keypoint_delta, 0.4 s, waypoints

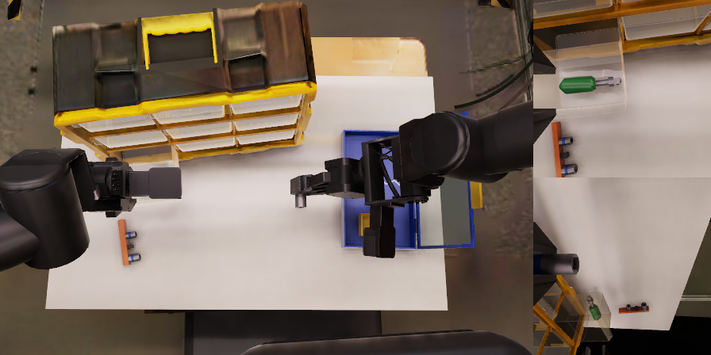R 63 803 134, -71 71 -1, -71 -71 -1, 19. L -249 825 132, 1 99 12, 2 12 -99, 33. Camera 975, 0 98 18, 100 0 0

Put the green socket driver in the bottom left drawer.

R500500500486486500513513500 L469482432488501506544497501
